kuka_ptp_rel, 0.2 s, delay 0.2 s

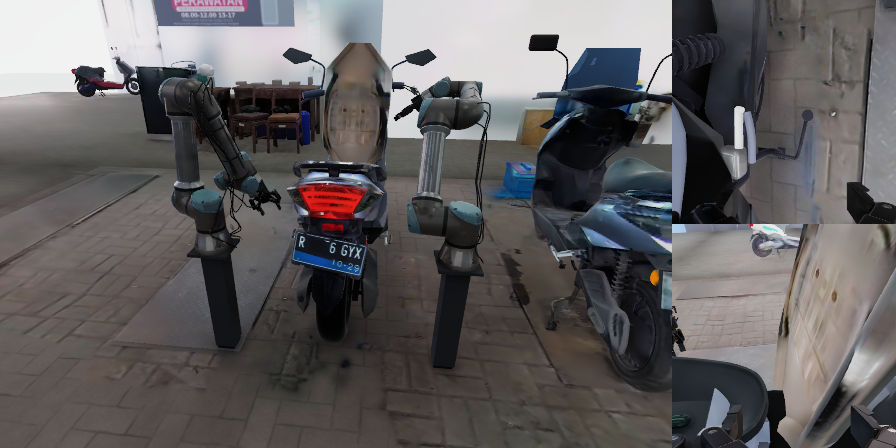R joints 82 -55 47 -77 -35 87, 762 -239 922, 7 81 -58, 99 -11 -3, 87. L joints 55 -85 153 -178 -102 -38, 346 342 531, 16 -37 -92, 0 93 -37, 88. Camera -1287 -178 1261, 90 11 -43, 12 -99 0

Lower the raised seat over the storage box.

R: PTP_REL {A1 0.26, A2 1.90, A3 -2.73, A4 -0.75, A5 1.17, A6 2.62}
R: GRIP(87.6)
L: GRIP(87.3)
